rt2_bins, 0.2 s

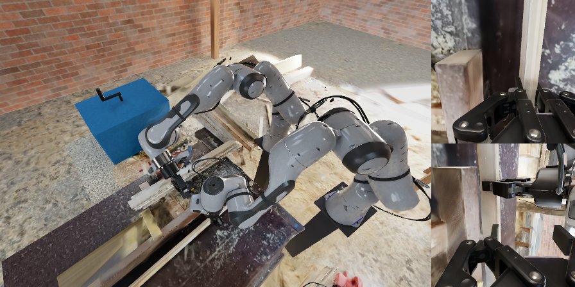R 651 -127 183, -15 86 -50, -7 49 87, 78. L 588 -34 51, 2 -4 -100, -19 98 -4, 15. Camera 736 248 967, -34 -56 -76, -86 51 0

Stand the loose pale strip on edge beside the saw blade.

0 128 128 128 128 128 128 30 131 113 157 100 124 128 254
